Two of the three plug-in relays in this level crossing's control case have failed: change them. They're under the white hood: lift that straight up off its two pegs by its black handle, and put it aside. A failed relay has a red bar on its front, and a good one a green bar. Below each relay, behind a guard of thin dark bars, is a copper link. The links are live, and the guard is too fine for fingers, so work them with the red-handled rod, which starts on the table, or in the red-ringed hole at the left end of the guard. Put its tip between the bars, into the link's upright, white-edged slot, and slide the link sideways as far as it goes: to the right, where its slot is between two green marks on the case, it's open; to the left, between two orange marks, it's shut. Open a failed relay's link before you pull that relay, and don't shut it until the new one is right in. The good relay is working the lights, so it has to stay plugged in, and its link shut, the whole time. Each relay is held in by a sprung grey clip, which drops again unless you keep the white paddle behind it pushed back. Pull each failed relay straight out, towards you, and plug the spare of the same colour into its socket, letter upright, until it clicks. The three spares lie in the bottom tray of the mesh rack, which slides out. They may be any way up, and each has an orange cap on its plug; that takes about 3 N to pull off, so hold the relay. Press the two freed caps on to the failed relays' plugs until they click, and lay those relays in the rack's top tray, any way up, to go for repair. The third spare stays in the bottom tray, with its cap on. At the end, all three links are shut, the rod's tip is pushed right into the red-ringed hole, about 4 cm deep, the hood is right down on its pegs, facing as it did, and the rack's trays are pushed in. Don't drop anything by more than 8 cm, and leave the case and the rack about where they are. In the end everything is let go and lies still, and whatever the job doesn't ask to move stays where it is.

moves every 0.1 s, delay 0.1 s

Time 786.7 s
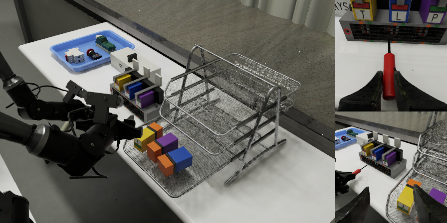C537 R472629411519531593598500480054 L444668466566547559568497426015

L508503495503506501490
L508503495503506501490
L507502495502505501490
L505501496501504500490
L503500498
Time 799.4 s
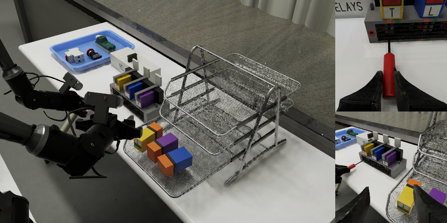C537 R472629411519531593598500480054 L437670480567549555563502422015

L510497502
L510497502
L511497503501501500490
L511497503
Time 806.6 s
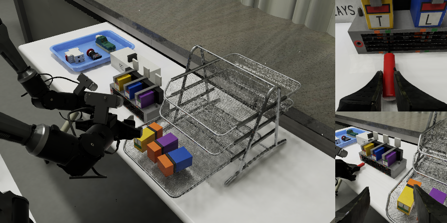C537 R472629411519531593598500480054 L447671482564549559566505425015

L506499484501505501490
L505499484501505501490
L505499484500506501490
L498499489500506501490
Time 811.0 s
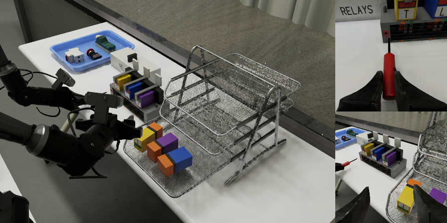C537 R472629411519531593598500480054 L431668484568548556561505421015

L496504501
L496504501
L497503501
L499503503
L501504505499498503490
L503503506499498503490
L506502506
L506502506
L505502505
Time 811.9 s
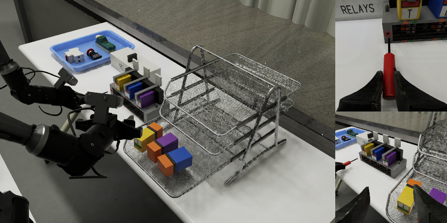C537 R472629411519531593598500480054 L432668486566549557562505422015

L503502503
L502501501
hold
L502501499
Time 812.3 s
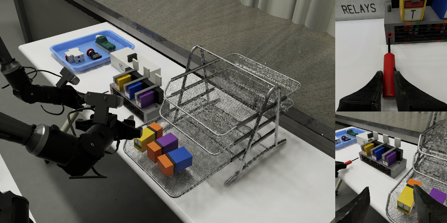C537 R472629411519531593598500480054 L432669487566550557563505423015

hold
hold
hold
hold
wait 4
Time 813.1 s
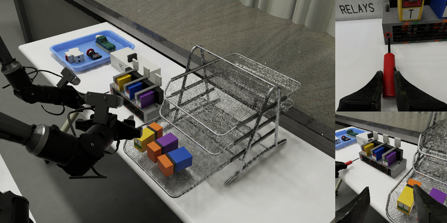C537 R472629411519531593598500480054 L433669487566550557563506422015

L502500502
L504500504
L504499504
L505499505
L506499505
L506500504
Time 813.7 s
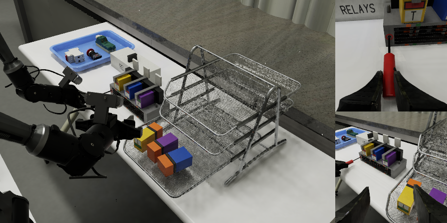C537 R472629411519531593598500480054 L434669488565550557564506423015

L506499503
L507499505
L506499504
L506499504
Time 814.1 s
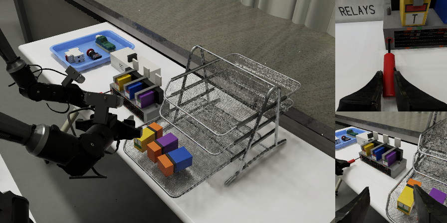C537 R472629411519531593598500480054 L436669490565550557564505423015

L506499505501502499490
L506499504
L506499504
L507499505
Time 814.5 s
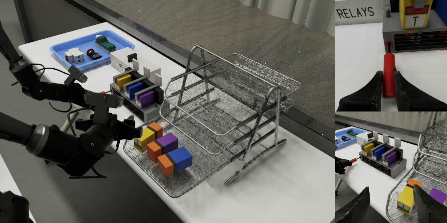C537 R472629411519531593598500480054 L438669491566550557563506422015

L506499504
L507498504
L507498504
L506498504
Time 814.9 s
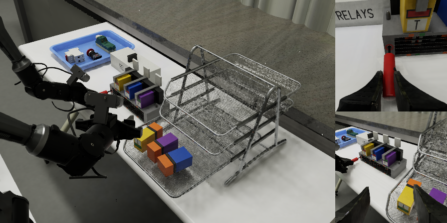C537 R472629411519531593598500480054 L440669493566549557563506422015

L506498504
L507498505
L506498504
L506498504
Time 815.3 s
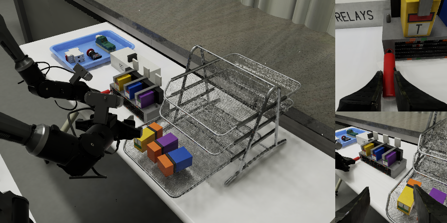C537 R472629411519531593598500480054 L442669494566549557563505422015

L506498504
L505498503
L503498502
L500500500500500500490
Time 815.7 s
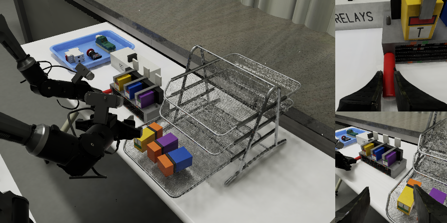C537 R472629411519531593598500480054 L443669495566549557563506422015

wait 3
R498502508504501502500
R495505515507501504500
R493508524510503505500 L500500500500500500527
R493510528511504506500 L500500500500500500527
R493511531510505504500 L500500500500500500520
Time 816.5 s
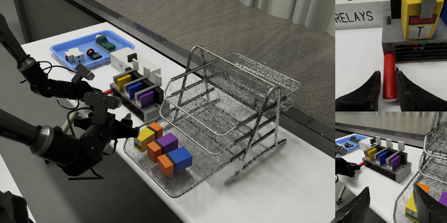C537 R469630416518524595598507480054 L443670495566550557563506422030

R492510533508506502500 L501498500
R491508534506506498500 L494492494
R490507534504506496500 L486487488
R491505531502506495500 L481474488
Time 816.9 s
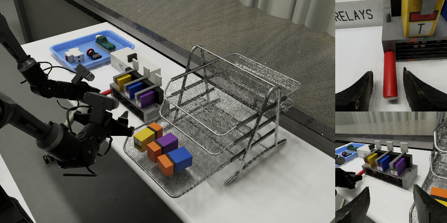C537 R466636427524519595595513473054 L442670495565550557563506422041

R491502529502506494500 L480462489
R493497526503504493500 L483459492
R493493527503504491500 L487459492498501499500
R491491528503504491500 L490459492496503499500
